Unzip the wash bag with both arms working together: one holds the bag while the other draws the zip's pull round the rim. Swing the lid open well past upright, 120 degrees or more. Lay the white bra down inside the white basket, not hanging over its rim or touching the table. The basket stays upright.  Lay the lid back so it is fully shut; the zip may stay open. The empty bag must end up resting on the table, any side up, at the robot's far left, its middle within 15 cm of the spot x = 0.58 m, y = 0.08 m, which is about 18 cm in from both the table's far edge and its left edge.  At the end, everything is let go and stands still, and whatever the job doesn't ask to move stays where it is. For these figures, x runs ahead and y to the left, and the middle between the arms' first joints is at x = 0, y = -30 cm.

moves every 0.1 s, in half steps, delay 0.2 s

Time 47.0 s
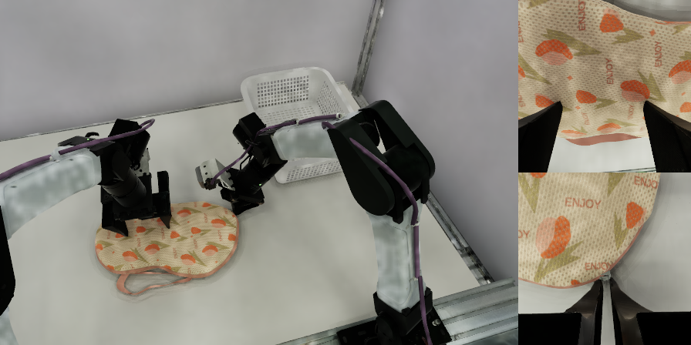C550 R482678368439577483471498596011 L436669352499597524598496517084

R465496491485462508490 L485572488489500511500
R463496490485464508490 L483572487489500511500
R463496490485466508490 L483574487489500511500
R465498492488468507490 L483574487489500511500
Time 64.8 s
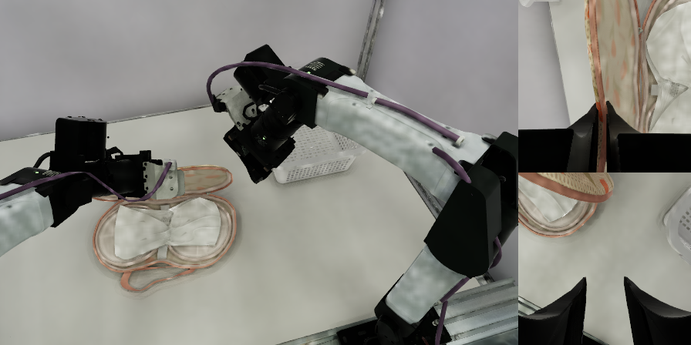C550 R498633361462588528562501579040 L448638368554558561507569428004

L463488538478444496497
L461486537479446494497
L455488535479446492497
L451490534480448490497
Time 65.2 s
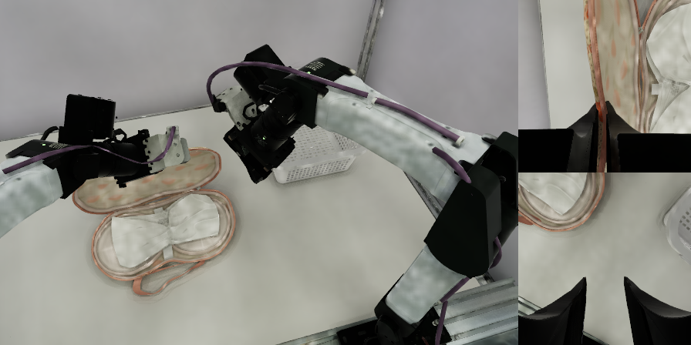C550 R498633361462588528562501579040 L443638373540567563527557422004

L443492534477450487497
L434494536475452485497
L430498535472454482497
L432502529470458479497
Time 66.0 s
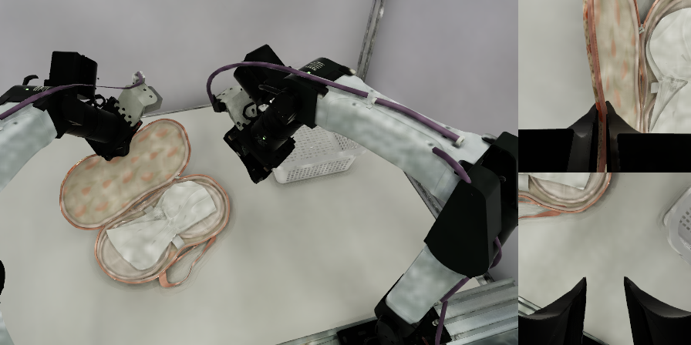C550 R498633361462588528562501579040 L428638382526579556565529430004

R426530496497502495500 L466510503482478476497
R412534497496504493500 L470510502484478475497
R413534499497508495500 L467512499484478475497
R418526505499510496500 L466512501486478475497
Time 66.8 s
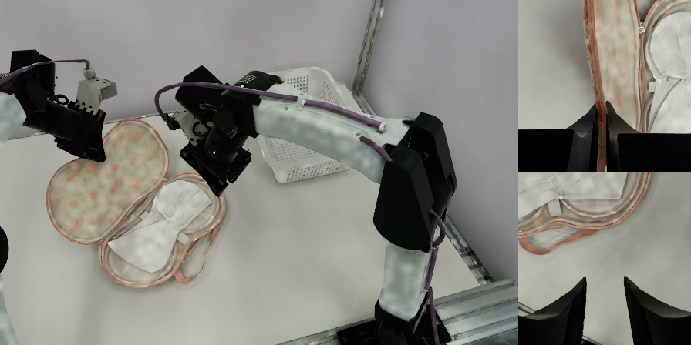C550 R478641359467591523560501580040 L412644382533583545586494449004

R429540495496510491500 L467522493489480472497
R435538495496510491500 L471524492491480473497
R435542497496508491500 L472530488489480470497
R436542499496508491500 L476536483488480470497
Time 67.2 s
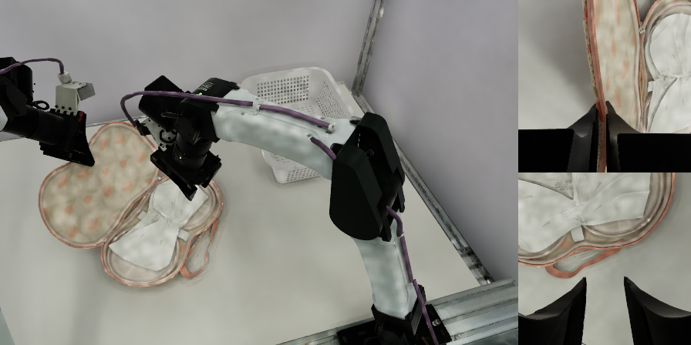C550 R464646359468592523561502579040 L406646381537581545590481460004

R441542503498508491500 L478534488491482471497
R465534501498508491500 L487528494496488478497
R476530498498506491500 L497518503500494485497
R482524499498506491500 L504512509502500492497
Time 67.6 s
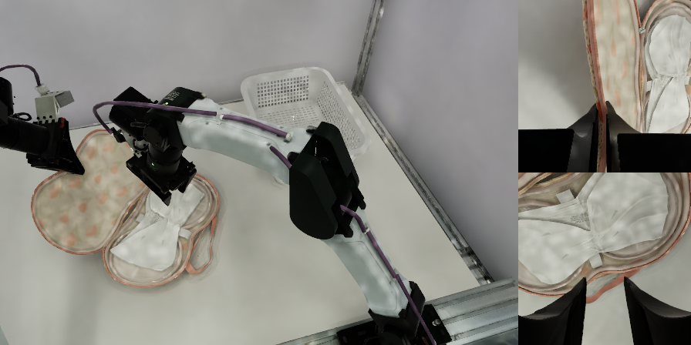C550 R452652360469592522562502578040 L400650377543579544590466473004

R477520502500504494500 L508510510504502495497
R479526501500504494500 L506510510
R487528494498504491500 L506510510
R491524494498504491500 L504510507
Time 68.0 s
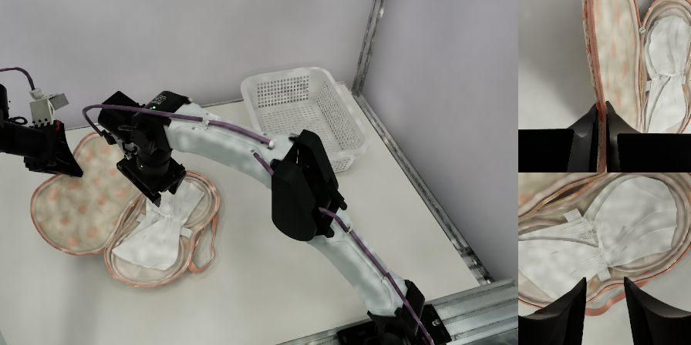C550 R447654361469593522563502578040 L400650377544578544590463475004

R491518495500504494500 L503508505
R493518496500504492500 L503506503
R493520496500504492500
R493520496500504492500
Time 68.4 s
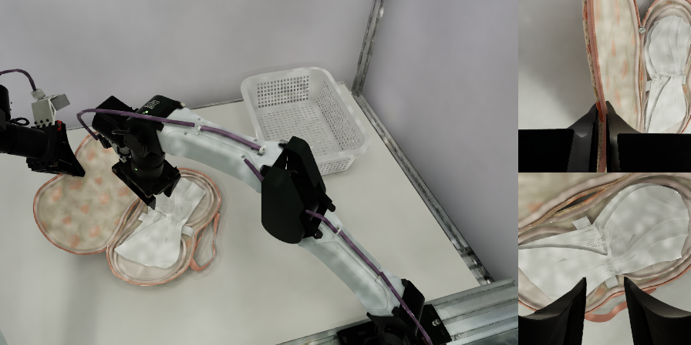C550 R444657362470593522563502578040 L400652378546577545589462474004

R502520492498504491500
R506516491498504491500
R508510492500502494500
R506508493500502494500
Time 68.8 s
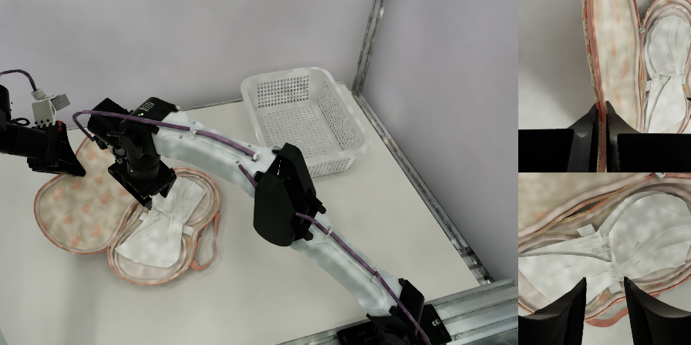C550 R442658362471593522563502577040 L400652378546576545589462474004

R506510493502502494500
R506510493502502494500
R505510495
R505508495
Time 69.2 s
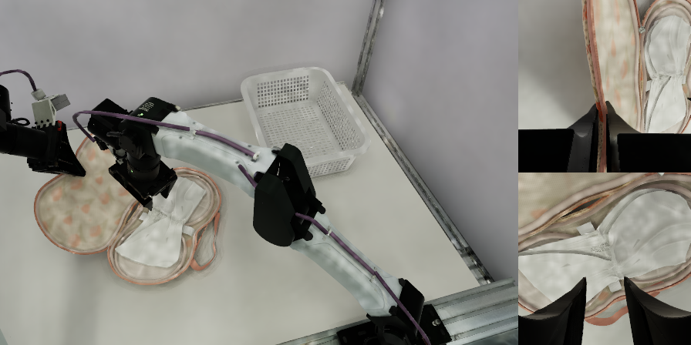C550 R443658362471593522563501577040 L400652378546576545589462474004

R504506499
R504504499
R504504499
R504504499
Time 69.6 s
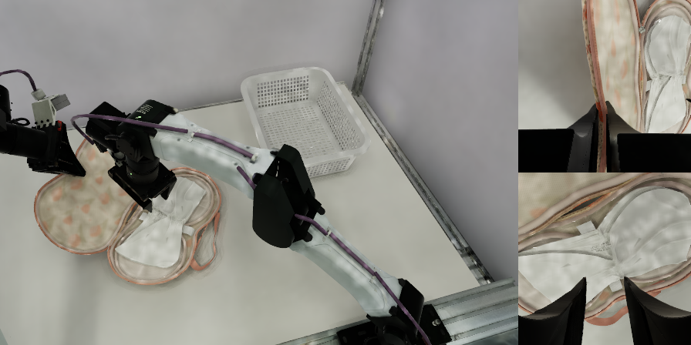C550 R443659361473593523564500577040 L400652378546576545589462474004

R502504499
hold
hold
hold
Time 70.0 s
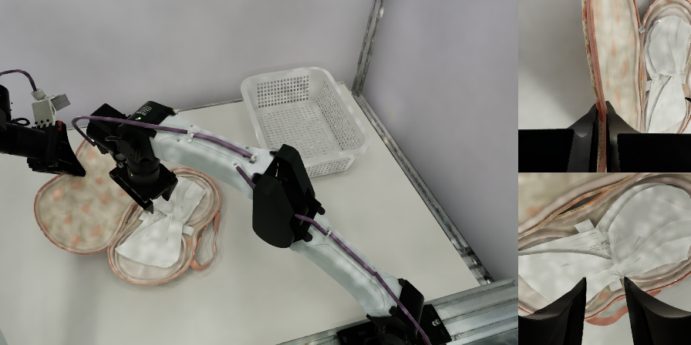C550 R443660361474594523564499577040 L400652378546576545589462474004

R499524504
R496548505
R495544505
R484522512504500509500
R470502519507500519500
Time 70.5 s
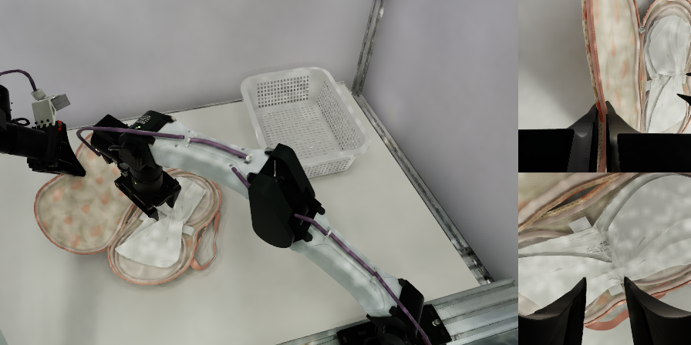C550 R446668360479596520564498577040 L400652378546576545589462474004

R474502518508500517500
R479508515506500514500
R479516515505500512500 L499500496
R482514514503500511500 L501500496
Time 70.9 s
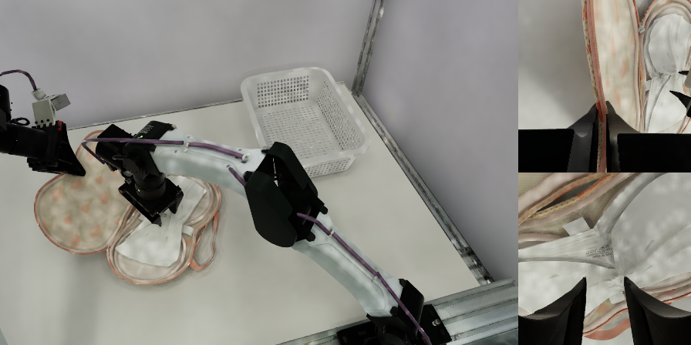C550 R445671360478595520564498577040 L400652378546576545589463473004

R482520512502500509500 L502498494
R485526510502500507500 L504498495
R485530510500500506500 L502498494
R487536509500500506500 L502498494
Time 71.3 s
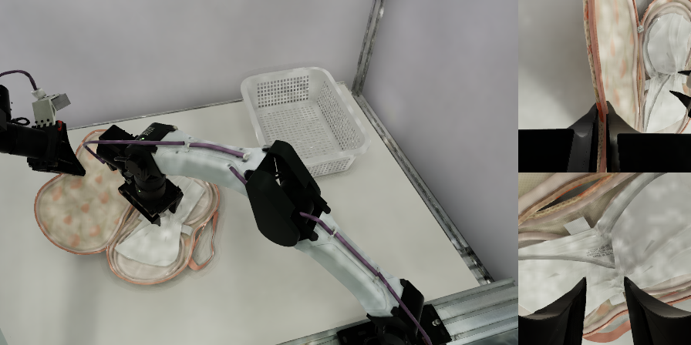C550 R445671361476595522564498577040 L400652379546576546589463472004

R487540509 L502498494
R490546508 L503498497
R490544508 L503498497
R490544506 L503498497
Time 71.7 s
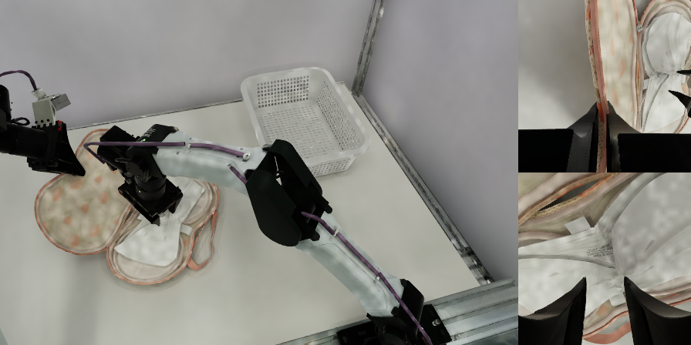C550 R444672361475594523564499577040 L400652379545576546589464472004

R492542506 L503496497
R492542506 L503496497
R493542504 L505496497
R493542504 L503496497
R493542504 L503496497
R492542506 L503496497
R493542504 L503496497
R493542504 L503496497
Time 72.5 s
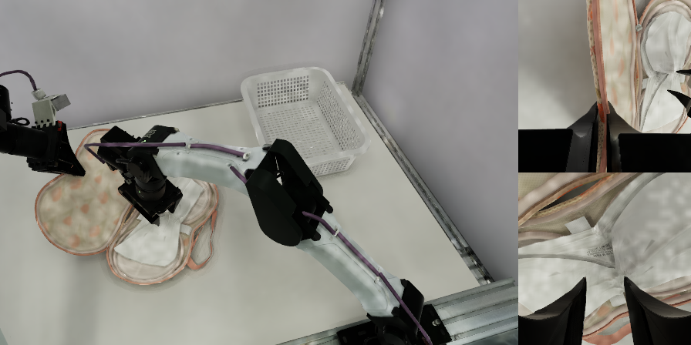C550 R444672361474594523564499577040 L400652379545577546589464473004

R493542504 L502496499
R493542504 L502496499
R493542504 L502496499
R500500500500500500500 L502498499
L502496499
hold
L502496501
L501496502
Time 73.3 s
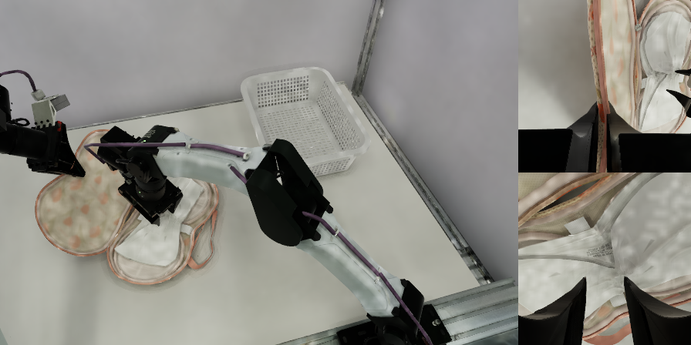C550 R444672361474594524564498577040 L400652378545577545589462475005

R498502501 L501496502
R498498508 L501496502
R498492514497500503500 L499496502
R499494518 L499496502
R496498522 L499496504
R499508520 L494498513509502505496
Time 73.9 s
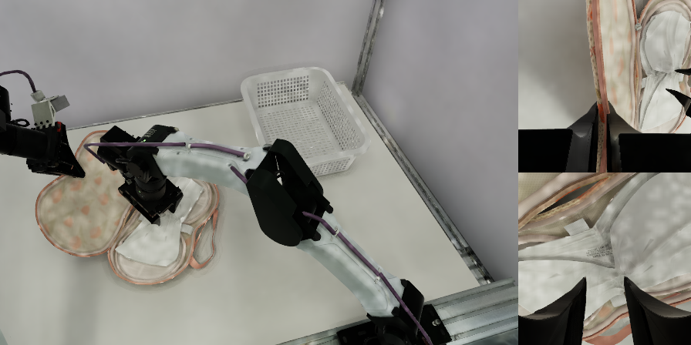C550 R444671361474594523564498577040 L400652377546577544589460476004

R498514522 L491498516511502507496
R498518522 L491498516511502507496
R499524520 L492498514509502506496
R499526518 L491498512509502506496
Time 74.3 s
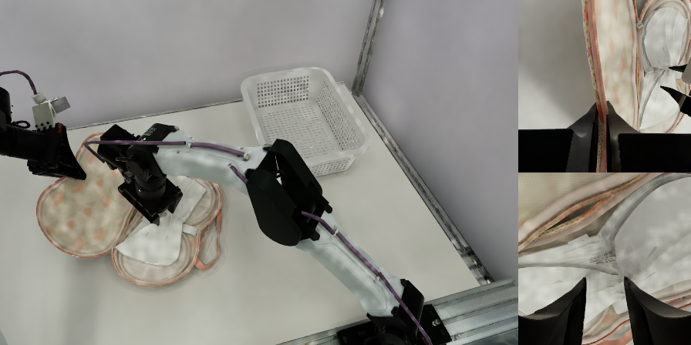C550 R444671361474594522564500577040 L401652376547577542588459477004

R502530515 L491498510507500506496
R505534514 L494498507
R507532512 L495500503
R505522514 L496500501
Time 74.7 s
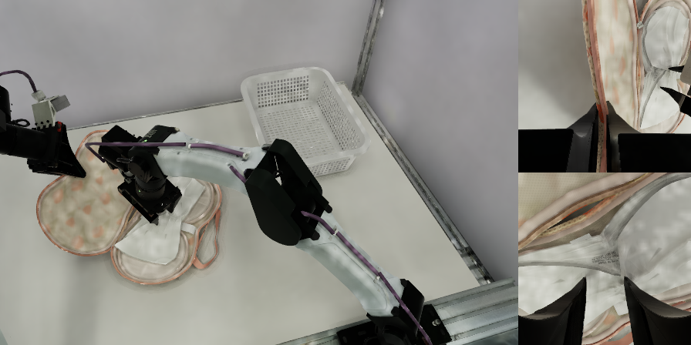C550 R443673362473593523564500576040 L401652377547576544588461474004

R505520512 L496500499
R508520510 L499498498
R508518510 L499496498
R508518508 L497496497
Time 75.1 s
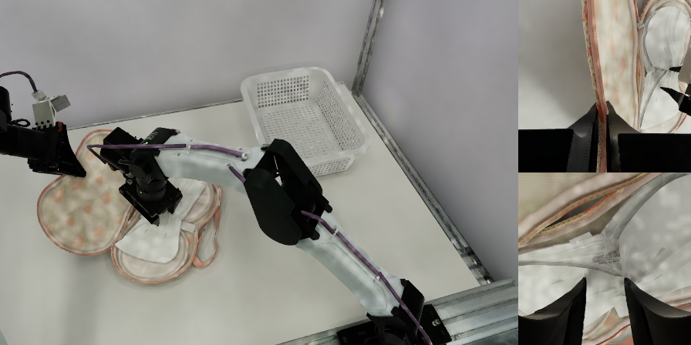C550 R443674362472593523565501576040 L400652378547576545588462473004

R508518508 L497496497
R509516505 L499496496
R512516503 L504496495
R512516503 L504496495
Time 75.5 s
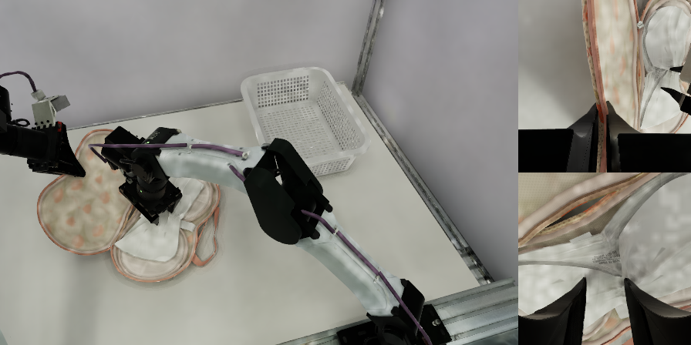C550 R442674363470593523564502577040 L400652378545577546589463474004

R512516501498500493500 L502498494
R512514501498500493500 L501498496
R512514501498500493500 L503498497
R512514501498500493500 L505498497
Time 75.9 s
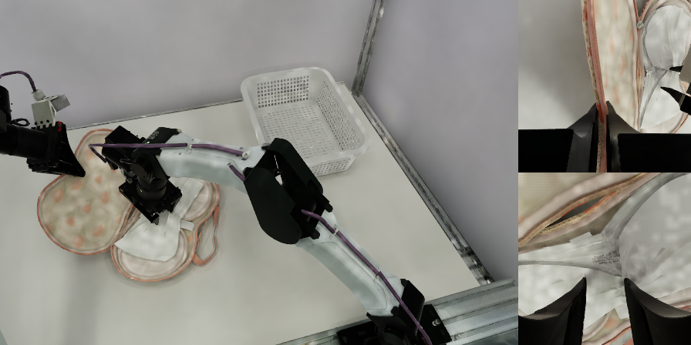C550 R442674363470593523564502577040 L400652378545577546589463474004

R512514501498500493500 L503498497
R512514501498502493500 L503498497
R512514501498502493500 L503498497
R512514501498502493460 L503498497
R512514501498502493460 L502498499
R511514499497502495473 L502496499
R509512496497502495474 L502496501
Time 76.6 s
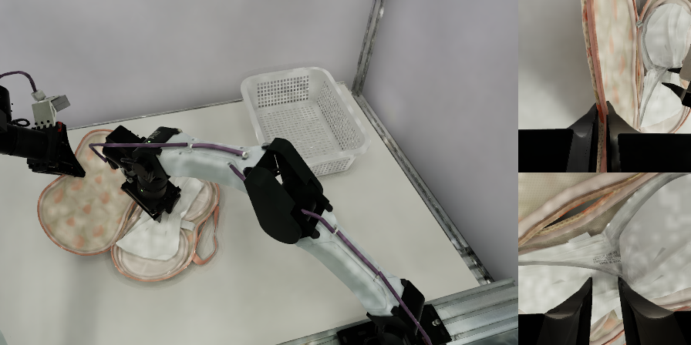C550 R442675364470593523563502577027 L400652378545577546589463475004

R509512496497502495474 L502496501
R509512496 L502496501
R509514496 L502496501
R509512496
R509512496
R509512496 L504496501
R509514496 L502496501
R509512496
R509512496
R509512496 L502496501
R509512496 L502496501
R509512496 L502496501
R509512496
R509514496497502495490
R509514496
R509490496
R509468496
R513444497
R515422498
R526392503502502501490
R529368506506500508490 L498506506
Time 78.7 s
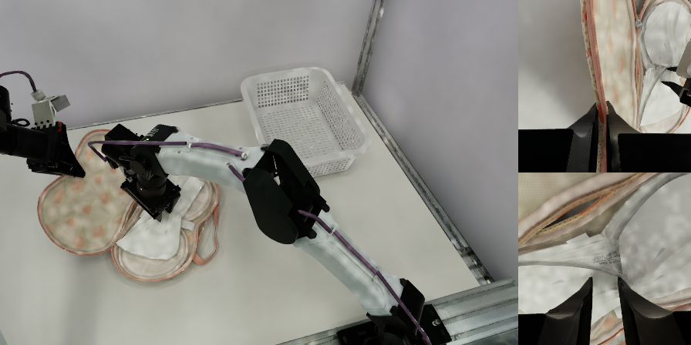C550 R443674364472594521564501577027 L400652377545577545589462475004

R539346511509500513490 L494514509
R528352505510500517490 L492518508
R510356501511498520490 L489518509
R510334503515498527490 L489518509
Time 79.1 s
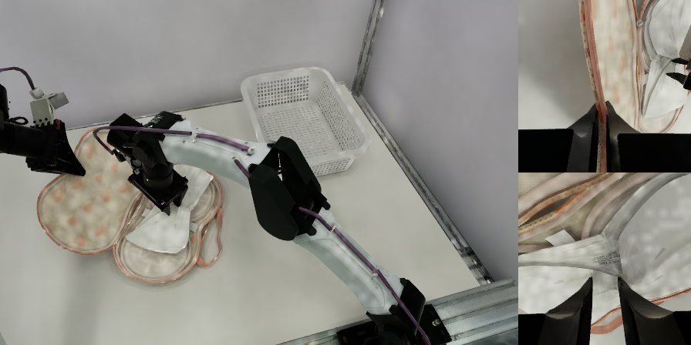C550 R449670366478596519564499576027 L402650377547576545588460474004

R503352497514496525490 L490518508
R516328509517498529490 L490518508
R511340507517498529490 L490518508
R502356501515498529490 L490518506
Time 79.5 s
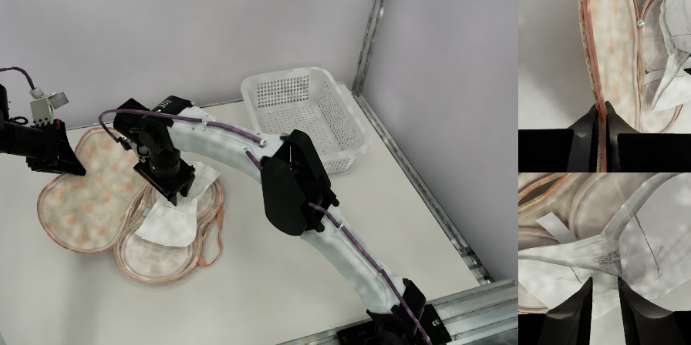C550 R453662368478596520565499576027 L402649377548575545588460474004

R512344501517496529490 L491518504
R528330505517496529490 L493518502
R524342502515496529490 L496516499
R516356500515496529490 L499514498
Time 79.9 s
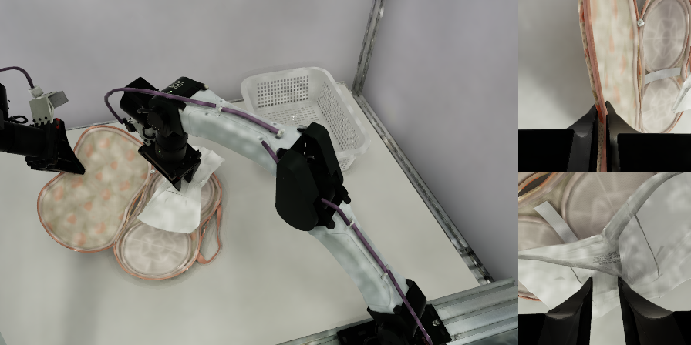C550 R456654371475594523565499576027 L401650378546576547589462474004

R518340503518496532490 L501508498
R506360491515494529490 L501502496
R503372488513494526490 L501502496
R495380488515496527490 L501502496
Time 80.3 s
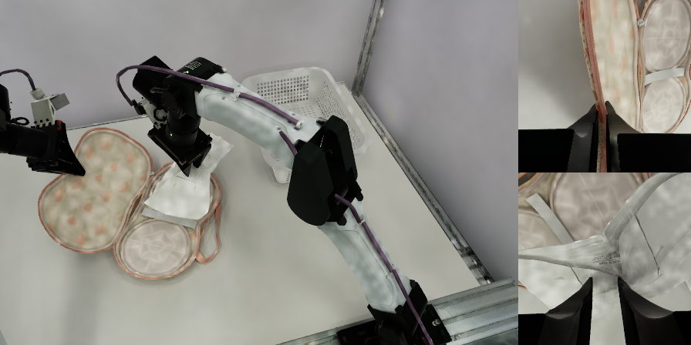C550 R462646374473593525565499576027 L400651378545576546589463475004

R488384484515496527490 L501502496
R484384483515496527490 L503502497
R484384483515496527490 L501502496
R485388486515496527490 L503502497
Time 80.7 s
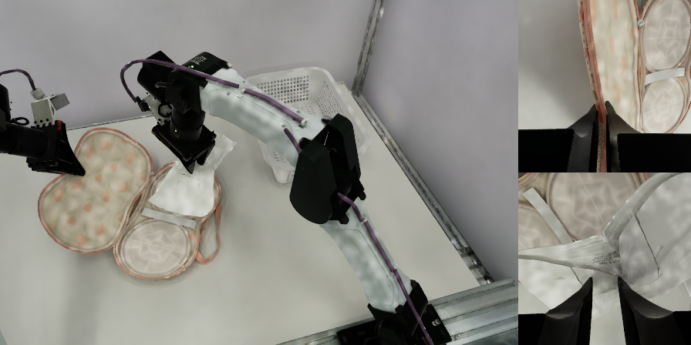C550 R464644375473593525565499576027 L400651378545577546589463474004

R491408487513498522490 L501502496
R495438488508498515490 L503502497
R494470492504498507490 L501502496
R493498496 L503502497
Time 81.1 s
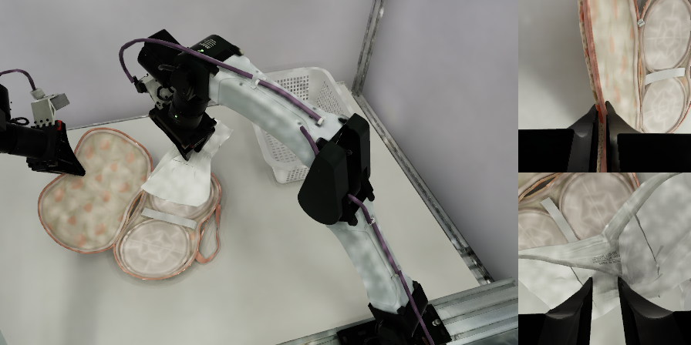C550 R463632374464588530565501576027 L400651378545577546589463474004

R492514498 L501502496
R496514501
R498516501
R499516504
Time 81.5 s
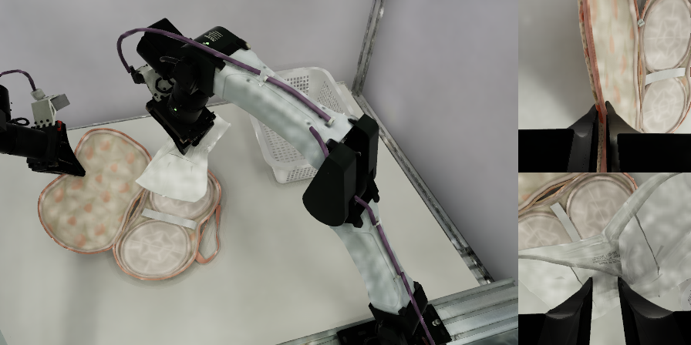C550 R462628373461587531564501577027 L400652378545577546589463474004

R499516504
R499516502
R499514502
R499512502
R499506502
hold
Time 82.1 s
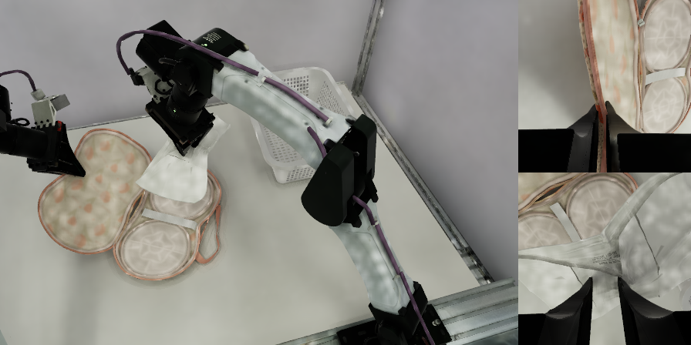C550 R462629373461587531564501577027 L400652378545577546589463474004

hold
hold
R502496501
hold
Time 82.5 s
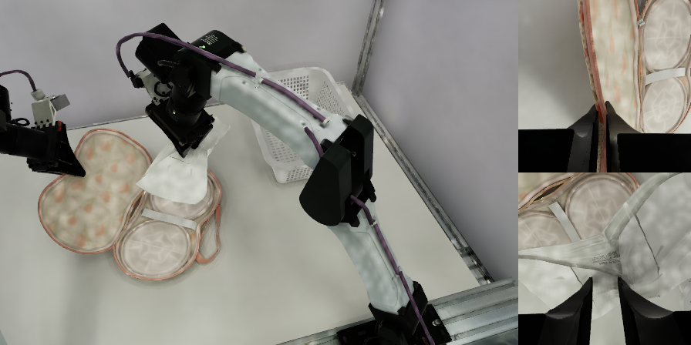C550 R462630373462587530564501577027 L400652378545577546589463474004

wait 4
R526500518 L497490503502502507497
R548502536501502498490 L492484508504502516497
R562502546499500496490 L487478511507502521497
R576490562 L481468516511502528497
R582480564504500499490 L480458521514502533497
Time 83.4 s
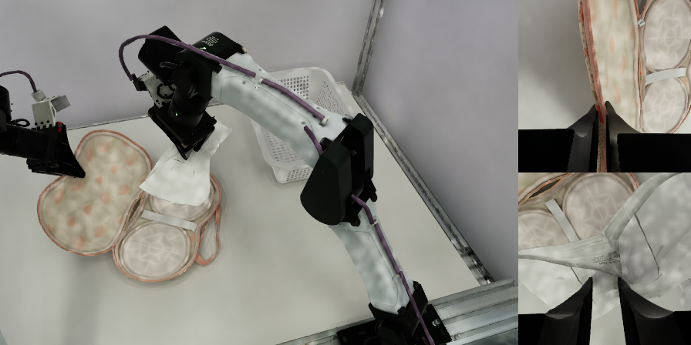C550 R464633375464589528564502577027 L400652377545578544589463475004

R577480552 L479452523516502533497
R576480548506494500490 L475446524517502536497
R577480546506494500490 L471444523520502539497
R573480543506494500490 L467442522520500539497
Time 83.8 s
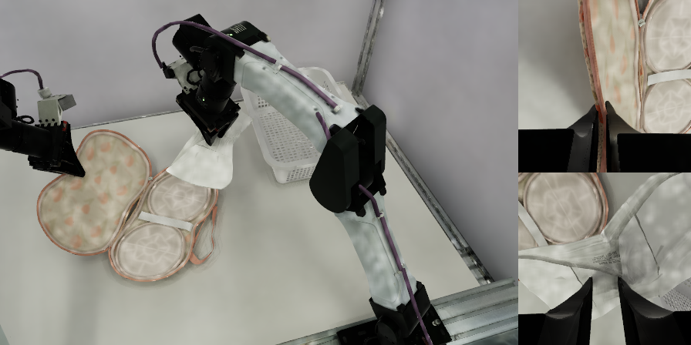C550 R475634386466590529566500575027 L400652378539581544592471472004

R573478551508494502490 L465440522522500541497
R575480554510494503490 L465438523524500542497
R569482550510494503490 L464442525522498541497
R571482552512494503490 L463442529524498542497
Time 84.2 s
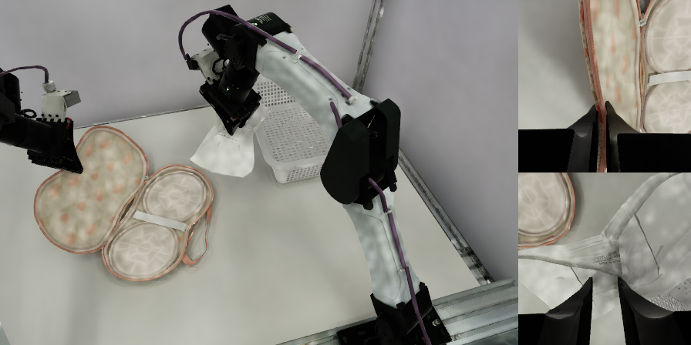C550 R486634394468590530566499575027 L399649379531583545593482469004

R568480556514492504490 L463444529524498542497
R564480555515492504490 L463444529526498540497
R565484559515492504490 L457444530526498542497
R566488562515490504490 L455448529526498542497
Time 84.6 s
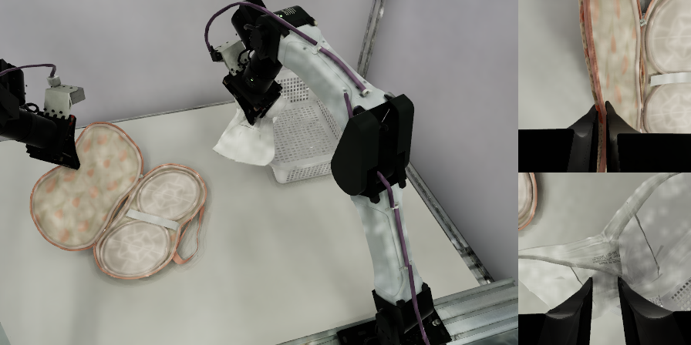C550 R497635402468589531565497576027 L398647380522585548594495466004

R562492561515490504490 L455450529524498540497
R563500565514488504490 L453454529524498540497
R560510570514486502490 L450452530524496540497
R553518571514484502490 L448454529524496540497
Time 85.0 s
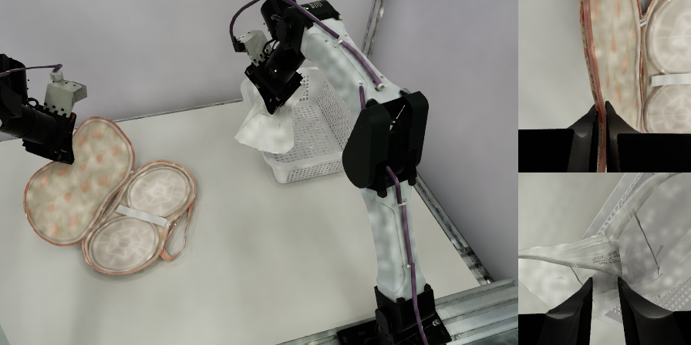C550 R507634411467588535564494576027 L395644382512584552593509464004

R549536571513482499490 L443454532526496542497
R547546571511478499490 L439454535527496545497
R537542562511478499490 L442452536526496542497
R530552558509476498490 L438450539529496545497
